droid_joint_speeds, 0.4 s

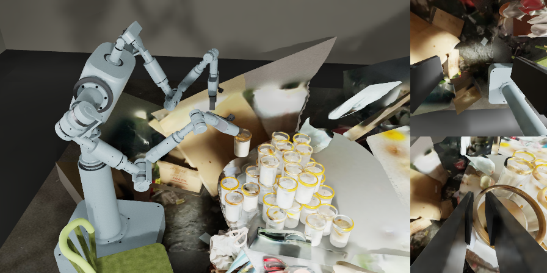R joints 160 -104 -93 -91 19 86 -29, 612 -19 269, 60 55 -58, 69 -72 3, 14. L joints -147 -90 101 -114 -11 141 -17, 457 401 162, 0 -3 -100, -2 -100 3, 88. Camera 615 -1624 1325, -8 82 -56, 100 10 0

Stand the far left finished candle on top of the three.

[-0.19, 0.57, 0.46, -0.32, 0.54, 0.26, -0.27, 1.00, 0.00, 0.00, 0.00, 0.00, 0.00, 0.00, 0.00, 0.00]
